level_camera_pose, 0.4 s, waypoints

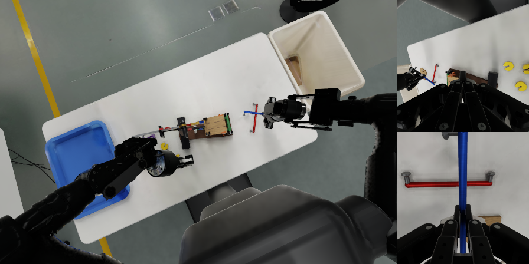R 295 860 184, 2 99 15, 12 -15 98, 9. L -31 688 -23, 51 86 -2, -84 50 -19, 0. Camera 926, 0 99 12, 100 0 0
R574715296502599515512485598009 L492672244551586498416550481000

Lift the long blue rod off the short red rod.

R596717288501599514511486598000
